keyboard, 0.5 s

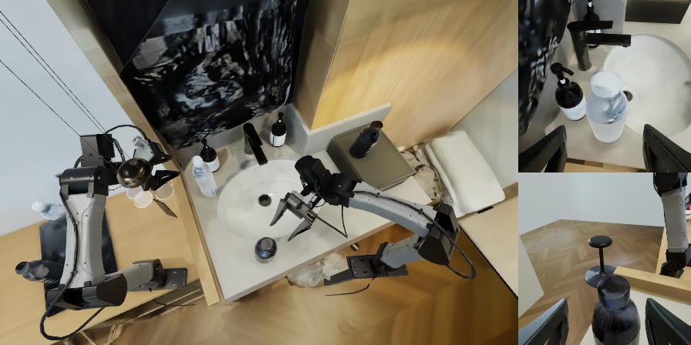R 65 693 185, -66 11 -74, -74 4 67, 60. L -256 641 358, 73 52 45, 52 1 -86, 59. Camera 889, 0 89 46, 100 0 0

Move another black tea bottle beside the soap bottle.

R> a5 f6 s1 L> d13 f6 w8 e1
